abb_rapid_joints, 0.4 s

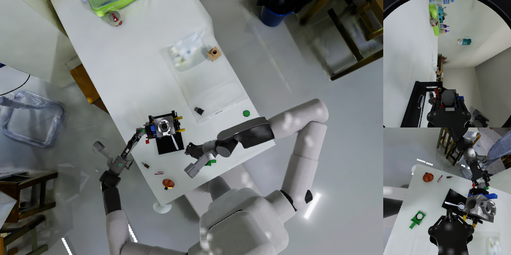R joints 93 50 -107 -128 52 37 14, 322 19 186, 22 57 -79, 94 8 32, 0. L joints -48 49 77 -59 -130 45 -46, 526 160 150, 42 -91 -1, -1 -1 100, 40. Camera 352 -34 1318, 5 -2 -100, -55 -84 -1
T_ROB_R: MoveAbsJ [93.4,50.1,-107.4,-128.1,51.9,37.2,13.6], vmax, fine, tool0;
T_ROB_R: g_MoveTo 0.0;
T_ROB_L: MoveAbsJ [-48.1,49.2,76.7,-58.8,-129.7,44.7,-46.2], vmax, fine, tool0;
T_ROB_L: g_MoveTo 40.0;

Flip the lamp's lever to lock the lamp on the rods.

T_ROB_R: MoveAbsJ [99.0,34.0,-107.4,-122.2,44.7,39.9,19.5], vmax, fine, tool0;
T_ROB_L: g_MoveTo 0.0;
